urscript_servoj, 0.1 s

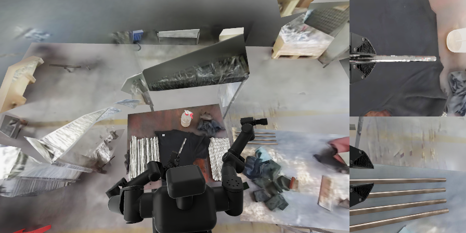R joints -40 -16 -41 -57 -46 31 -68, 473 -646 85, 5 -50 -86, -99 8 -11, 26. L joints -5 39 -53 -131 65 46 53, 283 5 63, 52 -34 -78, -47 -88 7, 14. Camera 61 35 1336, 42 -2 -91, -6 -100 0
servoj([-0.6920, -0.2789, -0.7187, -1.0012, -0.8013, 0.5460, -1.1942]) # right
rq_move(193) # right
servoj([-0.0855, 0.6748, -0.9182, -2.2898, 1.1415, 0.8081, 0.9305]) # left
rq_move(223) # left

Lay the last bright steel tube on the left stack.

rq_move(189) # right
servoj([-0.0642, 0.7026, -0.8991, -2.3117, 1.1505, 0.7926, 0.9444]) # left
rq_move(255) # left
